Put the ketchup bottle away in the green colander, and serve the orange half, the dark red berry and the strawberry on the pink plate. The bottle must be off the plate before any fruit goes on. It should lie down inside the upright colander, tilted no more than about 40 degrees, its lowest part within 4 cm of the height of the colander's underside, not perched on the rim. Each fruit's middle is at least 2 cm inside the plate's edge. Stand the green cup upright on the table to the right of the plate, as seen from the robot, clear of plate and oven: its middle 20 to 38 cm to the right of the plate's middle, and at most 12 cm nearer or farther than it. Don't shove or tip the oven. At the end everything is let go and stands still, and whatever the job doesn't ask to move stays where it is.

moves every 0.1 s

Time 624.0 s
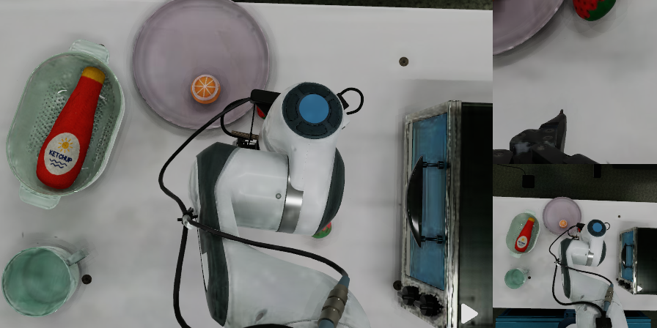C588 R514747257497600491599502489083e510592177

R531493461504481500500
R532492461504481500500
R533492461505481500500
R533492462505482499500
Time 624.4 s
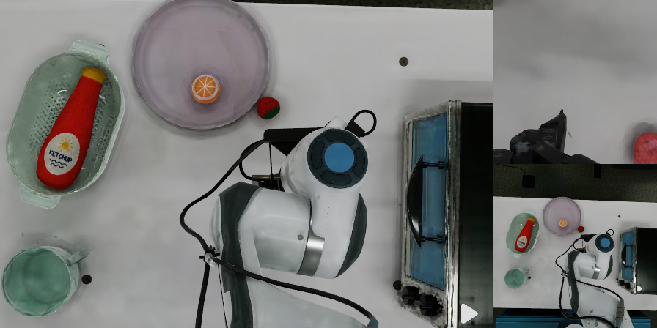C588 R523747246498600494600502508083e513588170

R531492464504483499500
R527492468504485499500
R522492474503487500500
R515492483503490500500
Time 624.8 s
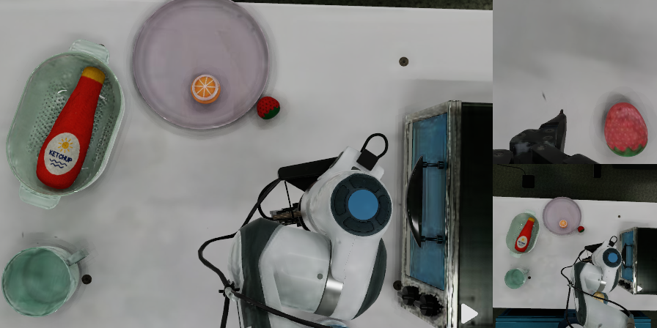C588 R531747237499600497598502521083e515584165

R513493487502492500500
R512493490502493499500
R513494490502494499500
R513494491502495499500
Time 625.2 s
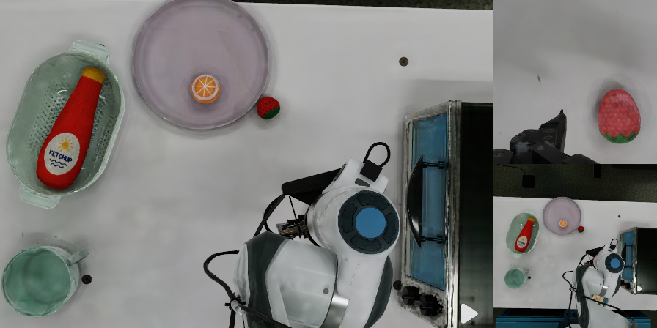C588 R533747234500600498596501527083e515583162

R513493491502496500500
R513493492501496500500
R513493493501496500500
R511493494502496500500
